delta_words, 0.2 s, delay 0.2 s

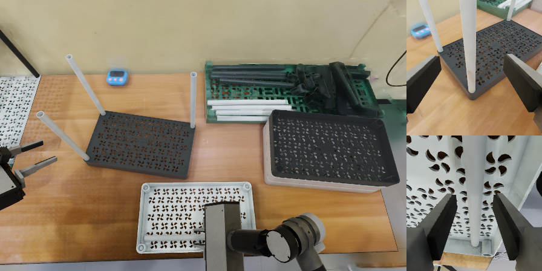R 19 679 40, -43 90 8, 2 11 -99, 27. L -341 543 213, 61 47 64, 72 0 -69, 50. Camera 718, 4 90 44, 100 -5 0

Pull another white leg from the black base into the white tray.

R left 15 up 48 away 45 tipaway 11 ccw 15 tipright 4 close 5 L close 1
